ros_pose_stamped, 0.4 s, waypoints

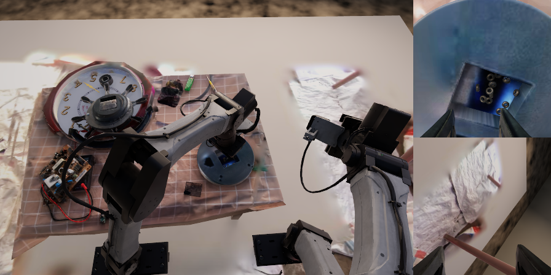R 273 -380 174, 66 -33 -67, 61 -29 74, 58. L 297 -70 60, 7 -7 -99, -73 -68 0, 38. Camera 0 -1 702, 47 -1 -88, -7 -100 -2
right_pose: {position: {x: 0.2730, y: -0.3802, z: 0.1739}, orientation: {x: 0.777, y: 0.483, z: 0.209, w: 0.345}}
right_gripper: {position: 0.0578}
left_pose: {position: {x: 0.2972, y: -0.0704, z: 0.0605}, orientation: {x: 0.915, y: -0.400, z: 0.048, w: 0.020}}
left_gripper: {position: 0.0376}

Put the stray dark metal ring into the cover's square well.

right_pose: {position: {x: 0.2729, y: -0.3802, z: 0.1738}, orientation: {x: 0.777, y: 0.484, z: 0.209, w: 0.345}}
right_gripper: {position: 0.0580}
left_pose: {position: {x: 0.2795, y: 0.0069, z: 0.1527}, orientation: {x: 0.922, y: -0.355, z: 0.145, w: 0.054}}
left_gripper: {position: 0.0703}
